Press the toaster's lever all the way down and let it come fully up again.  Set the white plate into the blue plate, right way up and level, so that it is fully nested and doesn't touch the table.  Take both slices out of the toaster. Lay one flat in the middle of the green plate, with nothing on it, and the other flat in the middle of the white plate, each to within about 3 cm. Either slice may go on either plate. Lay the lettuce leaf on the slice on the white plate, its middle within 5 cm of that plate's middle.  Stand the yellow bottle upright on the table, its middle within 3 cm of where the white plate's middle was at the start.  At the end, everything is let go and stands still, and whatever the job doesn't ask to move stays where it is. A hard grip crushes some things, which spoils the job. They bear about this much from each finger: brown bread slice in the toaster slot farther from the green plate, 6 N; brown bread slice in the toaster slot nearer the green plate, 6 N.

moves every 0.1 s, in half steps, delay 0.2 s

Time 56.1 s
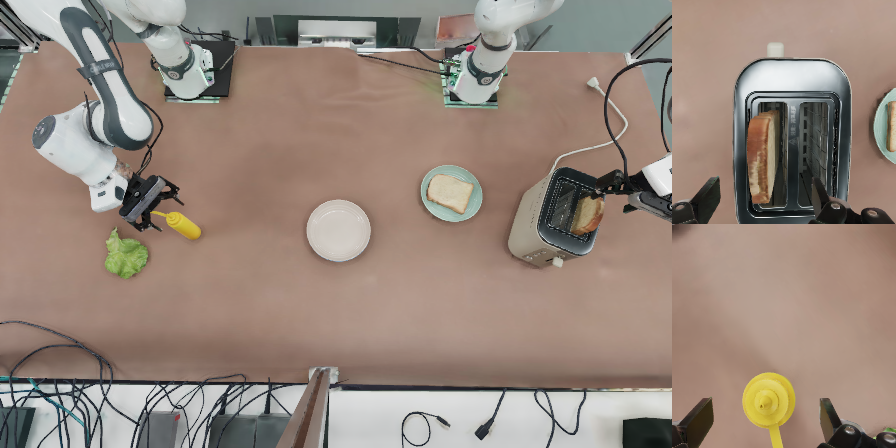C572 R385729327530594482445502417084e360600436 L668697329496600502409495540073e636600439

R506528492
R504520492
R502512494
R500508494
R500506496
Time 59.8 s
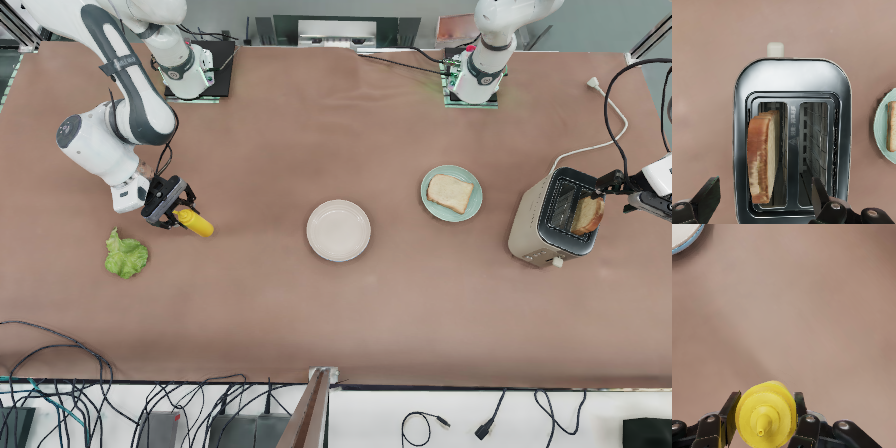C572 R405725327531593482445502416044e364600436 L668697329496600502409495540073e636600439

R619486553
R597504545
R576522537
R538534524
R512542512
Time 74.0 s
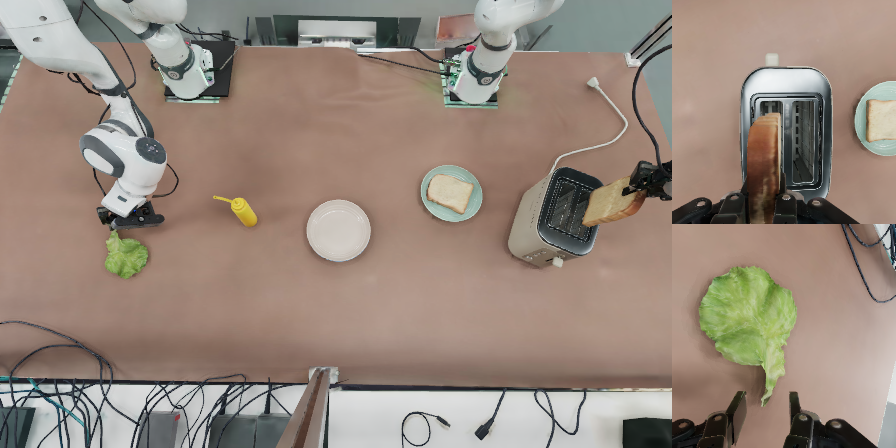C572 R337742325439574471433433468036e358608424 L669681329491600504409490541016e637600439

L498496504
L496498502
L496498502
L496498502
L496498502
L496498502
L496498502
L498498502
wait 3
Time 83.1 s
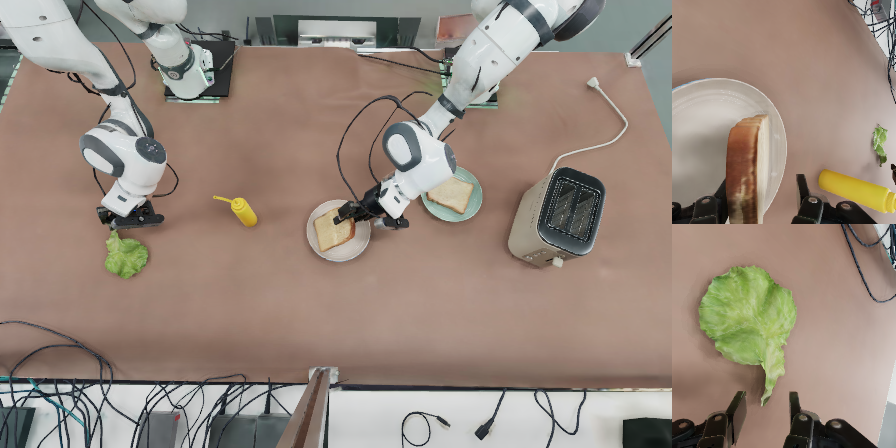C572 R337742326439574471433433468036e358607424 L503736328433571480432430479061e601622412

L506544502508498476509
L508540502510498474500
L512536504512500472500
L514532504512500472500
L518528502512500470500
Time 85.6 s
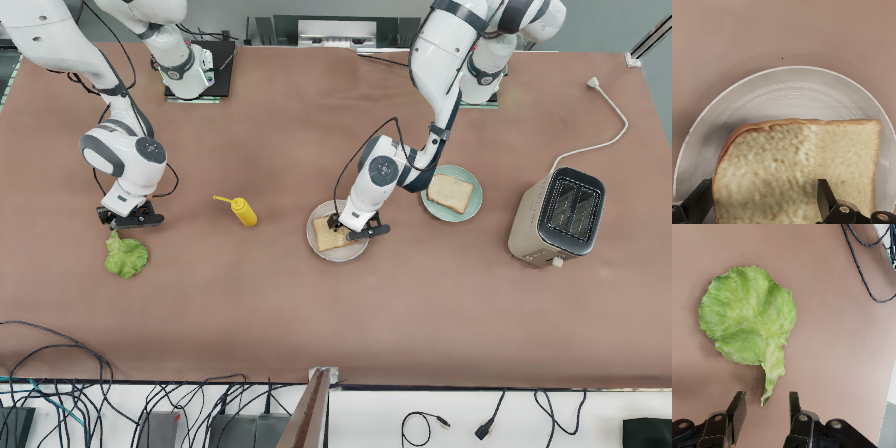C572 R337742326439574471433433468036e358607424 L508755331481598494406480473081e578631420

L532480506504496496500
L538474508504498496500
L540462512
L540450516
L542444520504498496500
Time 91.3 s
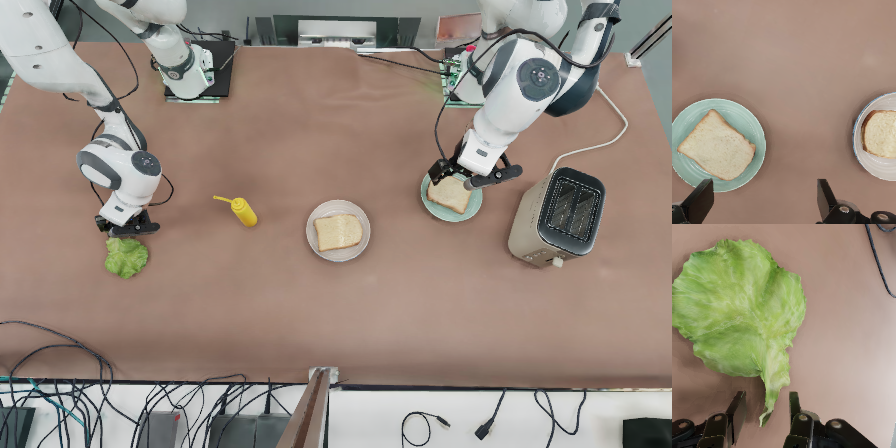C572 R329753324439574472433433468036e354614416 L571698345492600499406492468081e621596453

R500512486 L490492490496506502500
R498512488 L490492490496506502500
R498510488 L490492490496506502500
R500508490 L490492490496506502500
R500508490 L492492490
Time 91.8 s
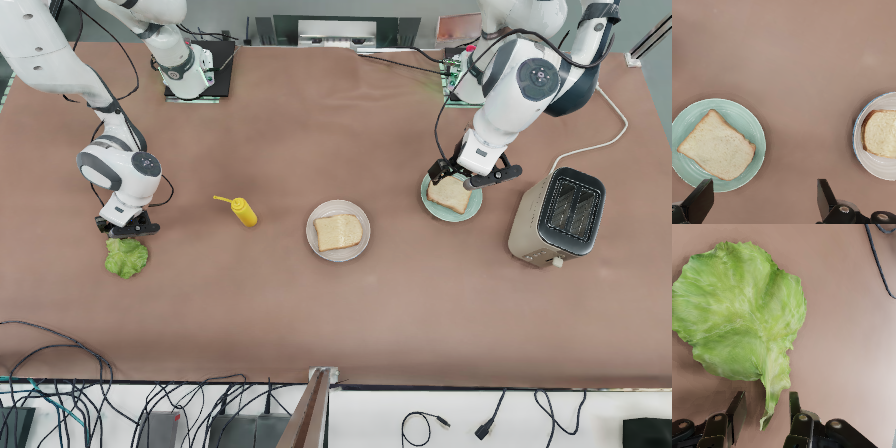C572 R329754323439574472433433468036e354615415 L570698345492600499405492470081e620596453

R500508490 L496494490
R500508490 L498494490
R500508490 L500494490
R500508492 L500494490
R500508492 L498494490
R500506492 L498494492
R500506494 L498496494
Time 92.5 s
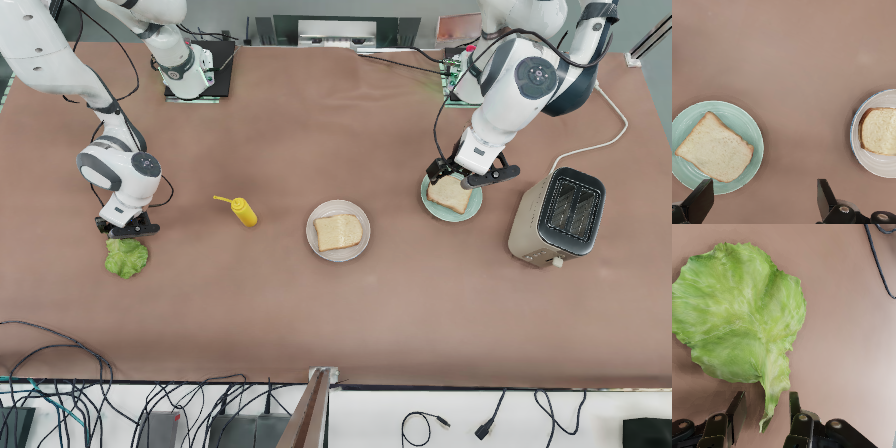C572 R329754323439574471433433468036e354615415 L570697345492600497405491471081e620596453

R502504494 L498498496
R502504494 L498498496
R502504494 L496498496
R502504494 L496498498
R502504494 L496498498
R500504494 L498498496
R500502496 L498498496
L498498496
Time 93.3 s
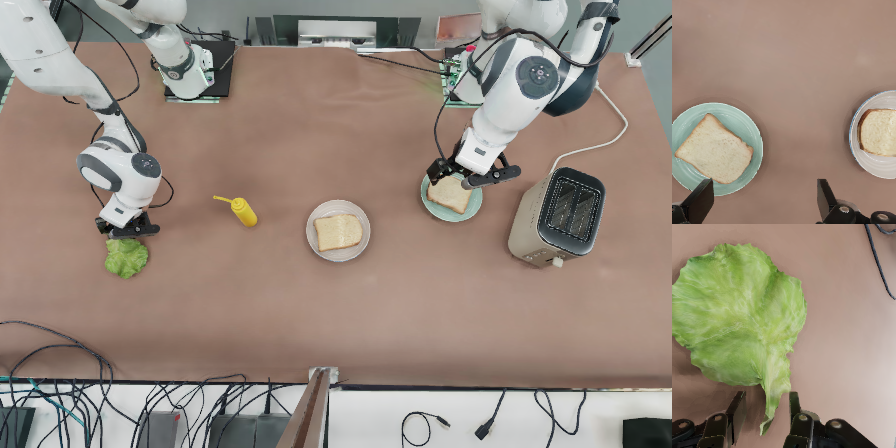C572 R329755322439574471433433468036e354615415 L570697345492600497405491471081e620596453

L498498496
L496498498
L496498498
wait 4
R500498502500500500464
R500498502500500500464
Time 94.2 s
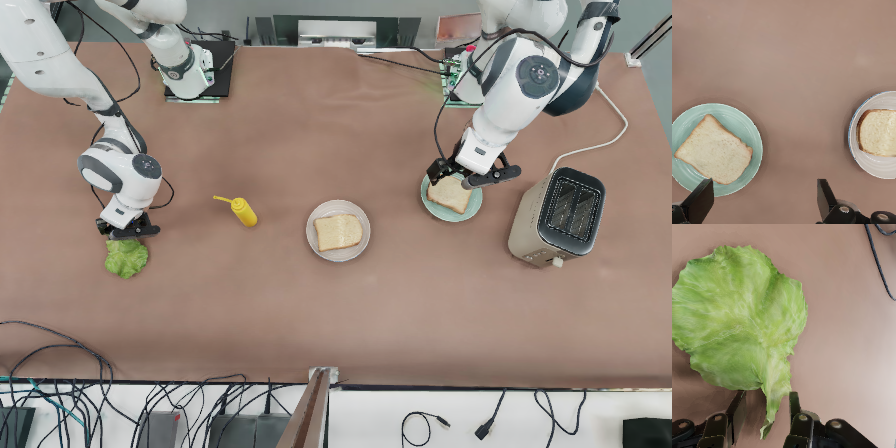C572 R329755322439574471433433468036e354616414 L570697344491600497405491471081e620596453

R500498502500500500464
R500498502500500500478
R500498502500500500492
R500498502500500500494
R500498502500500500495
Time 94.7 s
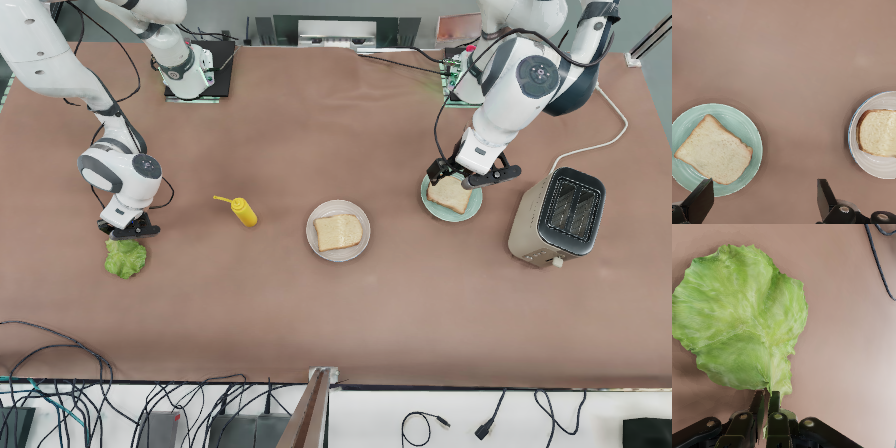C572 R329755322439574471433433468005e354615414 L570697344491600497405491471081e620596453

R500498502500500500495
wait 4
R500470502
R500442502
R514406498
R526378500502498500495
R574388495506494500495
R616408493506490500495
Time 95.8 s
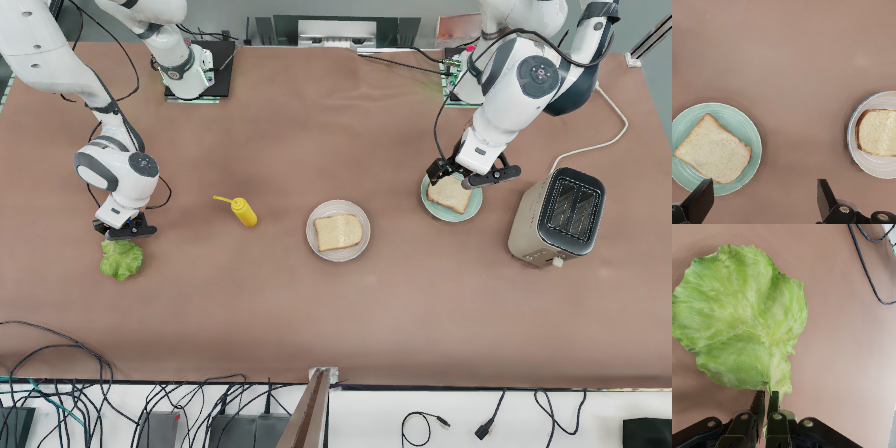C572 R329747318439573469433432470005e356613417 L569697344491600497405491471081e620596453

R650446488508488502495
R666474486508490504495
R670492478510490504495
R668498466508490504495
R665506454510490502495
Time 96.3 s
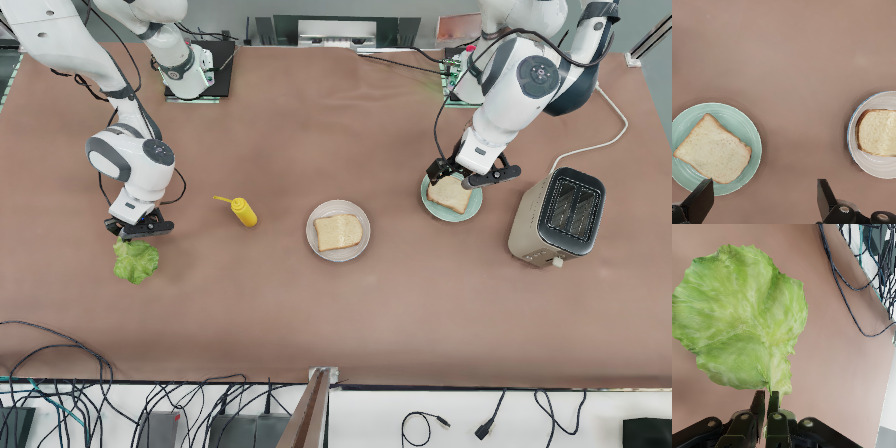C572 R355734314443573463436432465005e363609422 L569697344491600497405491471081e620596453

R665514448510490502495
R667518446512490500495
R669520448512490500495
R672522458512490500495
R674520466512490502495
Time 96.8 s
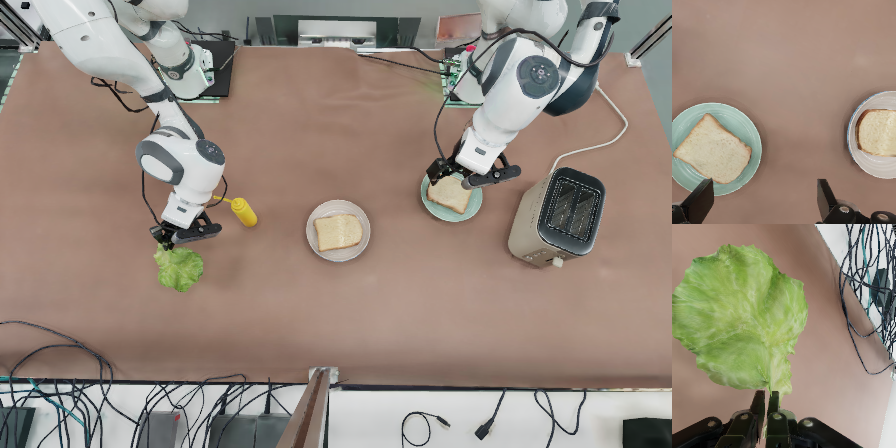C572 R388732306446572457440431460005e373613417 L569697344491600497405491471081e620596453

R674522480512490502495
R676520492512490502495
R674522508512490502495
R672522518514490502495
R668522534514490502495
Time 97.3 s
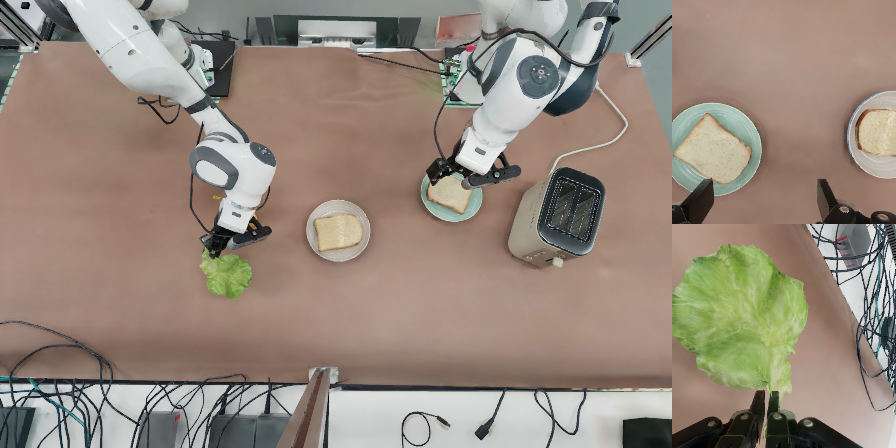C572 R421732302450571451445430454005e385622411 L569697344491600497405491471081e620596453

R667522544514490502495
R661524560514490502495
R655524570514490502495
R647526582514492502495
R641526592514492502495
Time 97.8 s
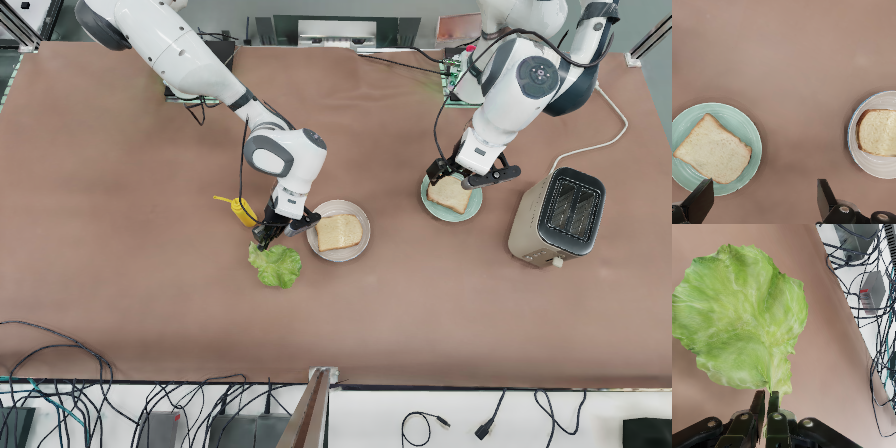C572 R453733310456571446450430449005e398629412 L570697344491600497405491471081e620596453

R635526600514494502495
R633526606512494502495
R623530605512496502495
R617536601512498502495
R585548577512502502495
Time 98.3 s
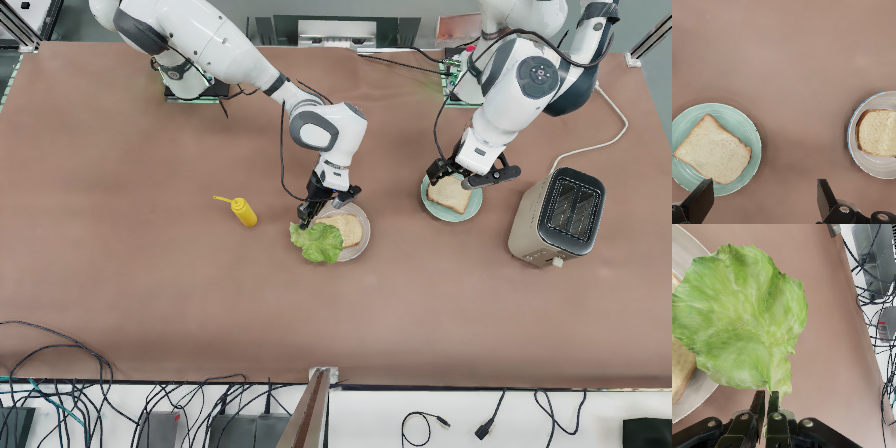C572 R481734327461571442456430444005e409635416 L569697344491600497405491471081e620596452

R557560553512504502495
R522562528514508502495
R502558510512508502495
R492550502512510502495
R492542502510508502495
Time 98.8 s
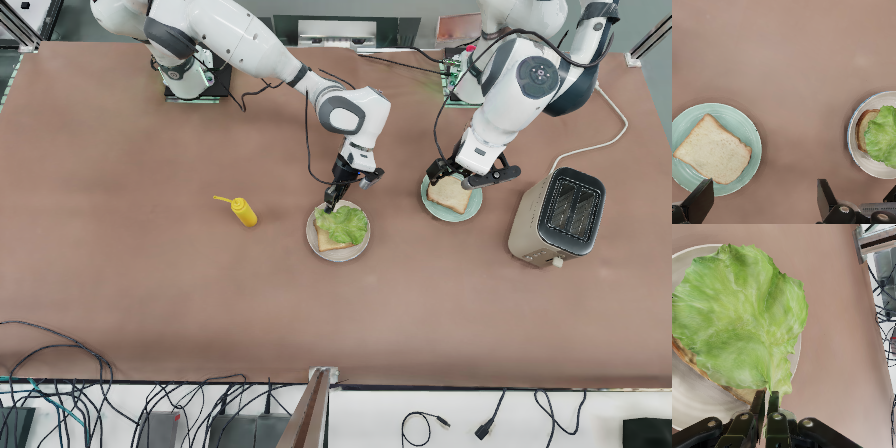C572 R493741338463572441459430441004e417640419 L569697344491600497405491471081e620596452

R494532502510508500495
R494524504508508500495
R496518504508506500495
R496516504508506500495
R496516504508506502496
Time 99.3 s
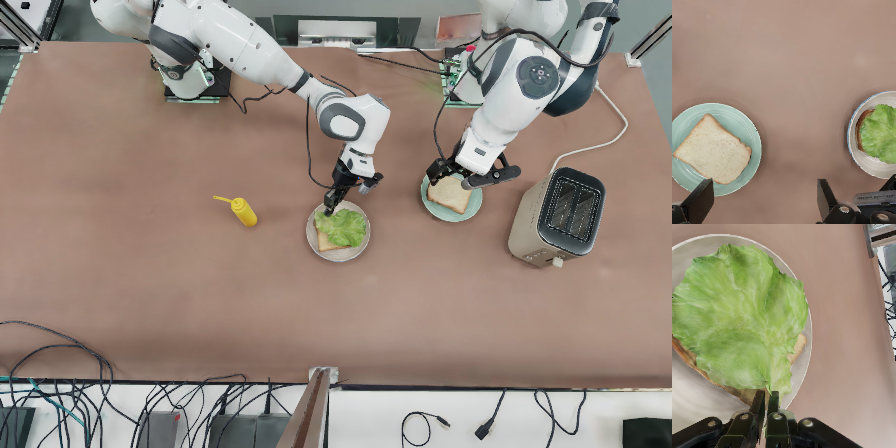C572 R493744337462572442458431441004e418643418 L569697344491600497405491471081e620596452

R496516504508506502496
R496516504508506502496
R494516506508506502496
R494518506508506502496
R494516506508506502496
R494514508508504502496
R494510508508504502496
R494510508508504502496
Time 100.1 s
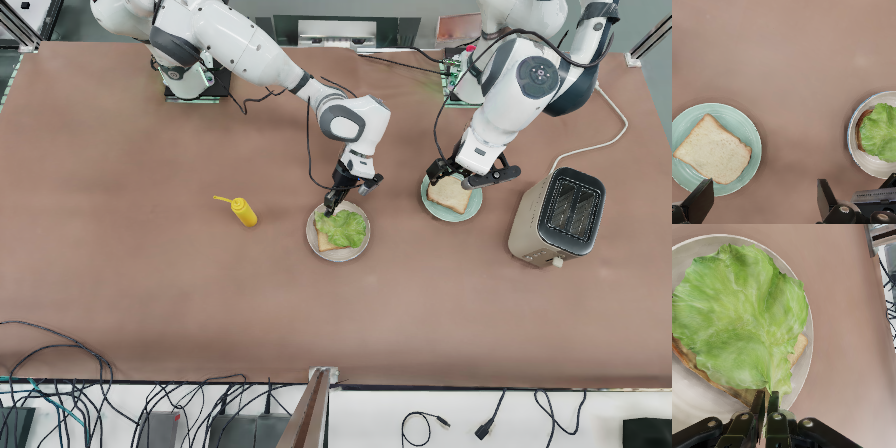C572 R493745337462572443457431442004e418644418 L569697344491600497405491471081e620596452

R494510508508504502496
R494510508508504502496
R494510508508504502496
R494510508508504502496
R496508508508504502496
R498506506506502502496
R500504504
R502502504
R500500506
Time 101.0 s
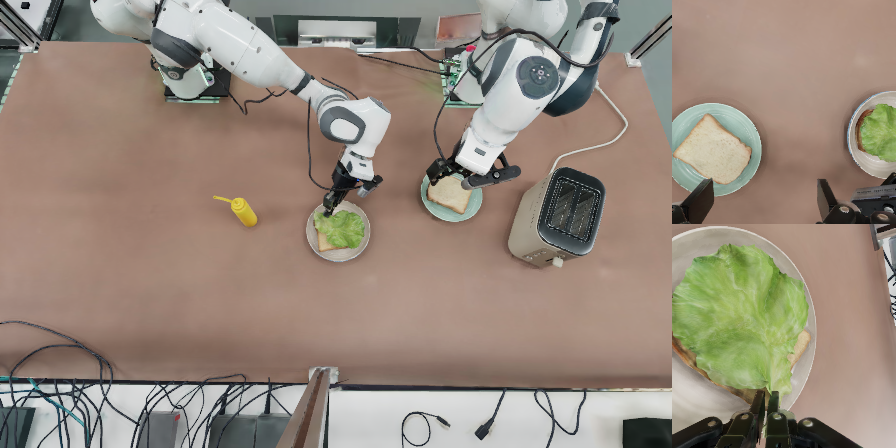C572 R492746337460573444456432441004e419645418 L569697344491600497405491471081e620596452

R500500506
R500500506
R500500506
R500500506
R502500504
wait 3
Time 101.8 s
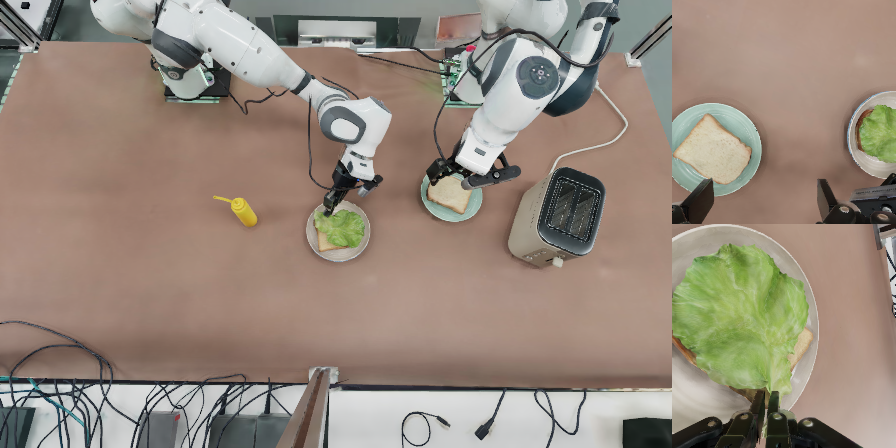C572 R492746338460573445457432440005e419645418 L569697344491600497405491471081e620596452

hold
hold
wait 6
R500498500500500500527
R498498500500500500527
R498498500500500500527
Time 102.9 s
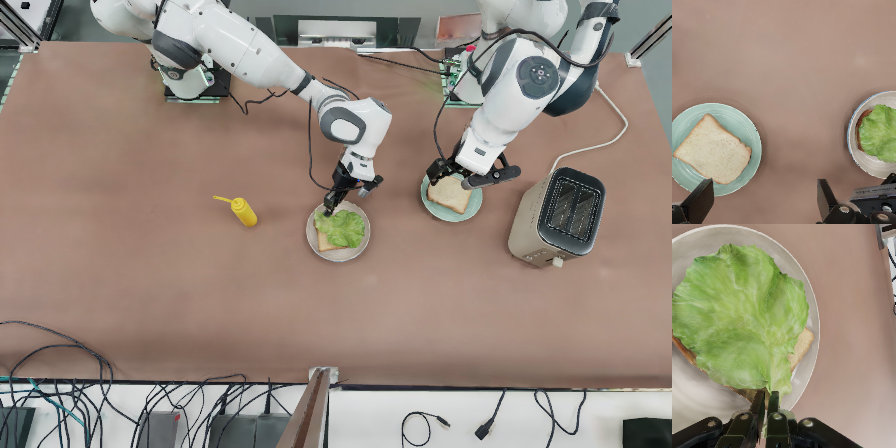C572 R492746338460574446457433440005e419646418 L569697344491600497405491471081e620596452

R498500500500500500517
R498500500500500500506
R500500502
R500500502
hold
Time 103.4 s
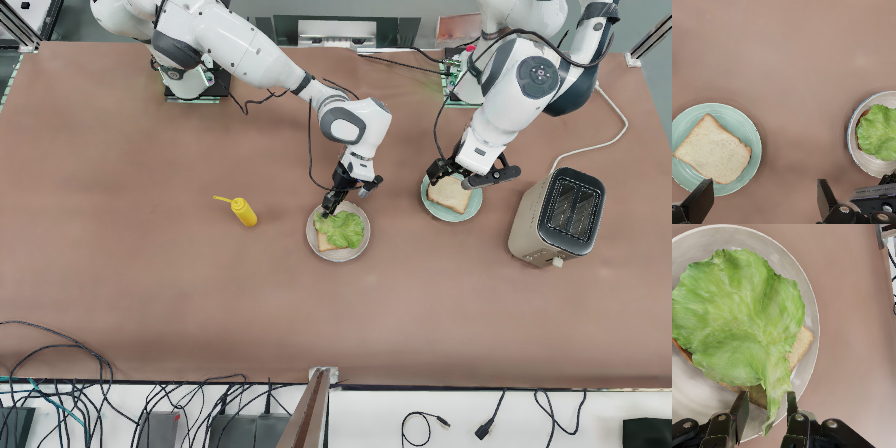C572 R493746338460574446457433440032e419645418 L569697344491600497405491471081e620596452

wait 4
R506486510
R512472520
R520452530
R524434536
R522400534
R518372532
R500350532500500498500
R484340532502500496500
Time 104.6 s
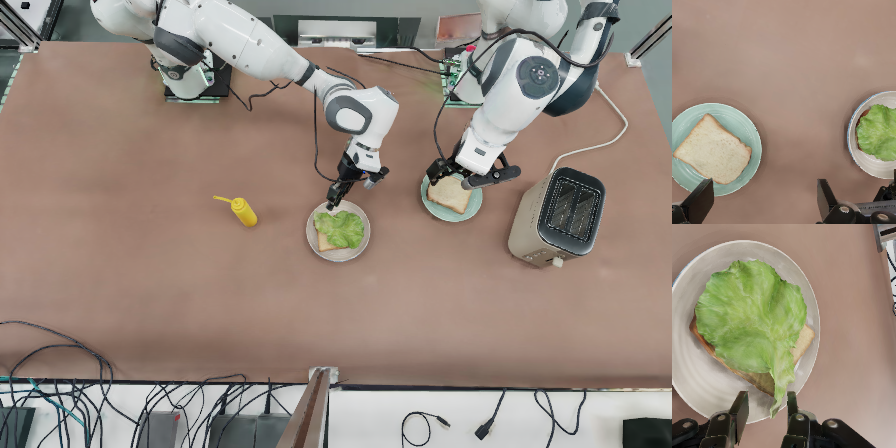C572 R497737344460575447456434439032e418641420 L569697344491600497405491471081e620596452

R454342533506498494500
R426352537510498492500
R390370539514498490500
R364384544516498488500
R352400544518496486500
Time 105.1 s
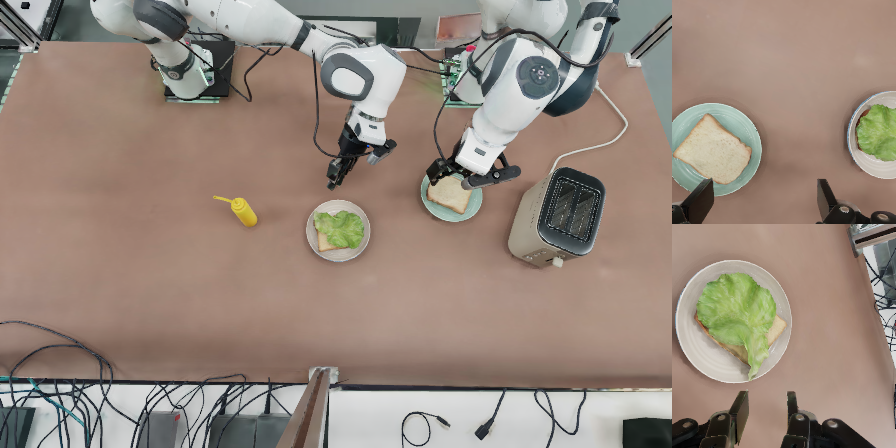C572 R495710349464581454452441435032e410626426 L569697344491600497405491471081e620596452

R346412544516496484500
R360430540512498486500
R374444535508498490500
R410468527
R442488521
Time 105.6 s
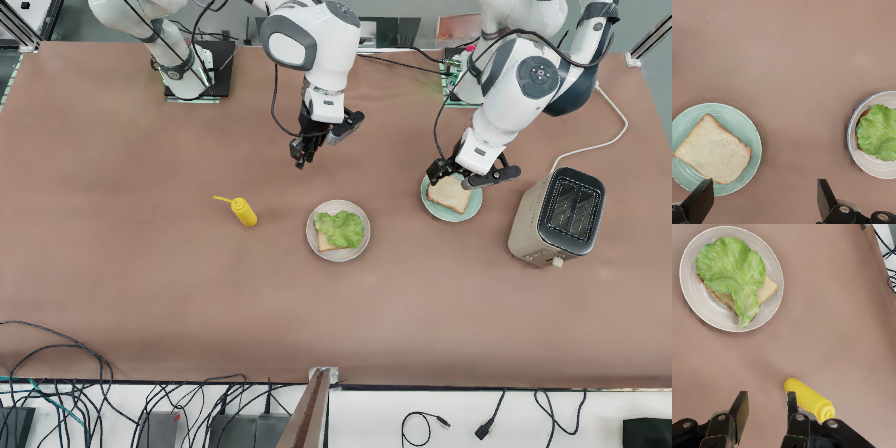C572 R474693355474591467447458426032e391607434 L569697344491600497405491471081e620596452

R466502512
R480508508
R484508502
R484502500
R484500498496502498500
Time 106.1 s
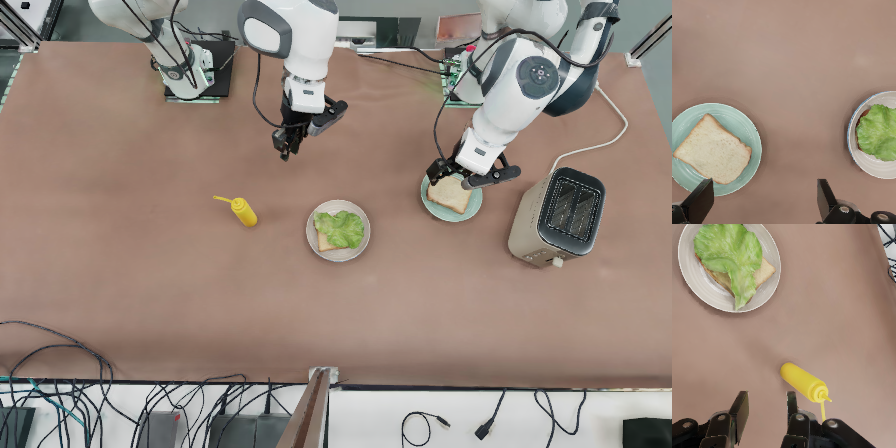C572 R469691358474591467448458425032e386602440 L569697344491600497405491471081e620596452

R484500498494502496500
R484500498494502496500
R484500498496502498500
R482500500
R482500500
R482500500
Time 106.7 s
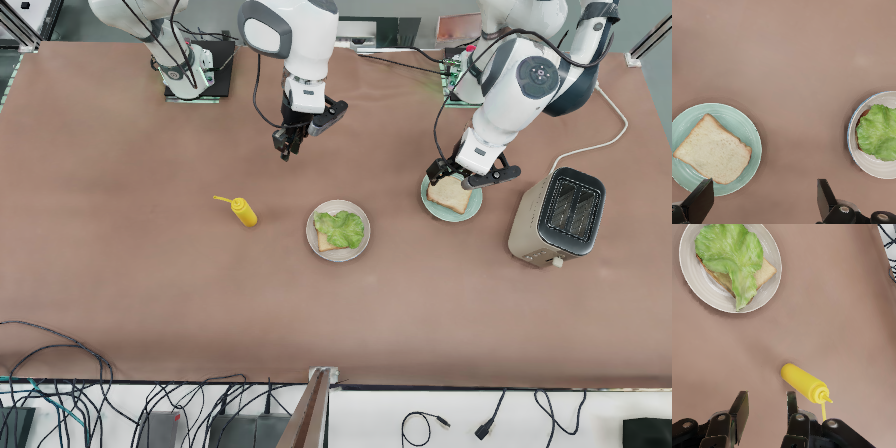C572 R470691358474591467448458425032e386602440 L569697344491600497405491471081e620596452

R482500498
R482500498
R482500498
R484498500
R484498500494502498500
R486498500494502498500
R486498500494502498500
R486496500494502498500
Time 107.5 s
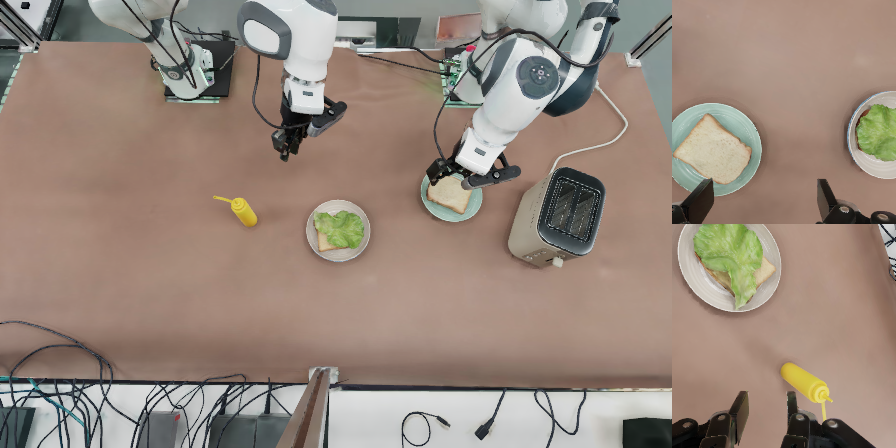C572 R469692358474591467448458425032e386602440 L569697344491600497405491471081e620596452

R486496500494502498500
R486496500494502498500
R484496500494502498500
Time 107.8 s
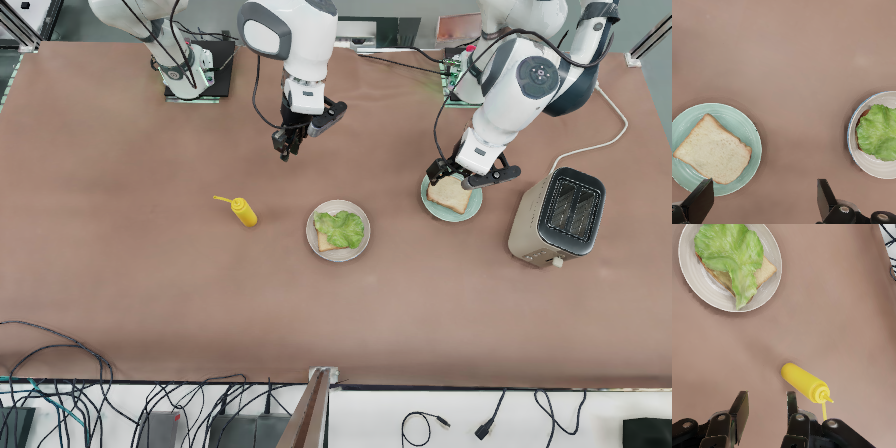C572 R469692358474591467448459425032e386602440 L569697344491600497405491471081e620596452

done
